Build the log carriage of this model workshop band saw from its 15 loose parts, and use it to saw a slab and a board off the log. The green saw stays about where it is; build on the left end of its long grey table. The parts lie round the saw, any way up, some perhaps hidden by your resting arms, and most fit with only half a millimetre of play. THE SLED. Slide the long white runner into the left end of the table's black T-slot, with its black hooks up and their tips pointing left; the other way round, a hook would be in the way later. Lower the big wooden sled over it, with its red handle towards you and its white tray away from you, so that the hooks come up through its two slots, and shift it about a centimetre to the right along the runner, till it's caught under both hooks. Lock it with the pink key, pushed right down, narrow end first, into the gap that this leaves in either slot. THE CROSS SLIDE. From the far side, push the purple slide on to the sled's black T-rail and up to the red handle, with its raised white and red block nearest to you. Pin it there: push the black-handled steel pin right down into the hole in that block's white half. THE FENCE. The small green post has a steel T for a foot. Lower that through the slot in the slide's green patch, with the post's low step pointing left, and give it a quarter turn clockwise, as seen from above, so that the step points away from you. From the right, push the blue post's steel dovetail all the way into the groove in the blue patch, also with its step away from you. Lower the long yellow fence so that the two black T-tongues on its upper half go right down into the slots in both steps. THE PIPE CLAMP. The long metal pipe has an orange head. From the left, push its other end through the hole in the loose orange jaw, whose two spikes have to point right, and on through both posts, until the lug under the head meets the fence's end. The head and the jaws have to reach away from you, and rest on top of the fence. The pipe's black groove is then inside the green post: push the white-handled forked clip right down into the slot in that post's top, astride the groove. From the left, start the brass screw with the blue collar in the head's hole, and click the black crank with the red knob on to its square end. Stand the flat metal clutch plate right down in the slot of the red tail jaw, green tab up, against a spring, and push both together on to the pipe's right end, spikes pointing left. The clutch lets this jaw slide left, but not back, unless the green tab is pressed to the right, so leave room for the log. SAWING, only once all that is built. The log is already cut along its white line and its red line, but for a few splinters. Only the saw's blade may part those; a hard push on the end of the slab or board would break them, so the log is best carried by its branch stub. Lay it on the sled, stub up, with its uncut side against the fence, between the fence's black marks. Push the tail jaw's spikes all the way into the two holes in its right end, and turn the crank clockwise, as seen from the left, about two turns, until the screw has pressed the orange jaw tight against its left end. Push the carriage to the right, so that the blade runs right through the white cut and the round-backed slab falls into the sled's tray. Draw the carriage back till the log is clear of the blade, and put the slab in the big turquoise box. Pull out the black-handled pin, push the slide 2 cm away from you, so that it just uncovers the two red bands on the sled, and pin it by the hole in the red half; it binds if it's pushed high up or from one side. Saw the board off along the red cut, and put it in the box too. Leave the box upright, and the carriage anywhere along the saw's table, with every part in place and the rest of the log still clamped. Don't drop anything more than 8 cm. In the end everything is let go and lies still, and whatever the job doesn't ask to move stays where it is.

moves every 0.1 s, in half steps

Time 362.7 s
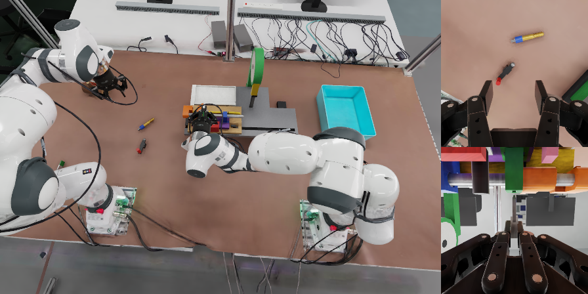C567 R485716392502525597400500502010e576634291 L392704394501600501585499553052e387615276

R500506500
R502506500
R502504500
R502504500
R502504500
R504504500
R504504500
R504504500
R504504500
R504504500
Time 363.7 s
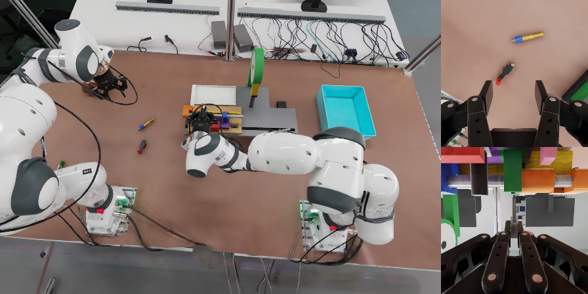C567 R485716392502525597400500502010e576634291 L392704394501600500585499553052e387615276

R502504500
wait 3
R500504500
R500508500
R500512500
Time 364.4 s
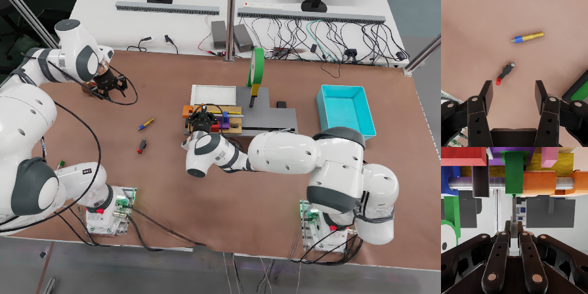C567 R485717392502526596400500502010e576634291 L392704394501600500585499553052e387615276

R500514500
R500516500
R498514500
R498512500
